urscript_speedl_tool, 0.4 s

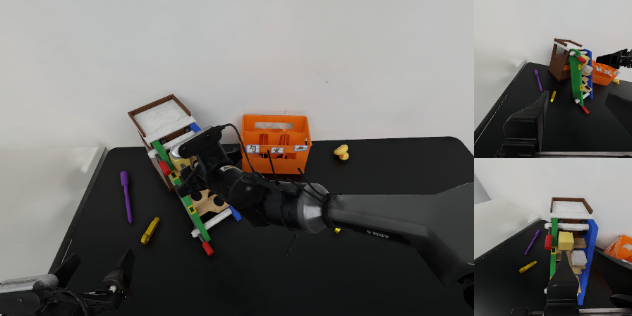R -107 406 342, -55 45 70, 78 -1 62, 45. L -253 427 147, 5 33 94, 99 -17 1, 100. Camera 628, -3 76 65, 100 4 0

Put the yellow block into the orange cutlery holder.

speedl(in_tool([0.003, -0.019, 0.015, -0.05, 0.05, 0.04]), a=5) # right
rq_move(138) # right
speedl(in_tool([0.000, 0.000, 0.000, 0.00, 0.00, 0.00]), a=5) # left
rq_move(0) # left
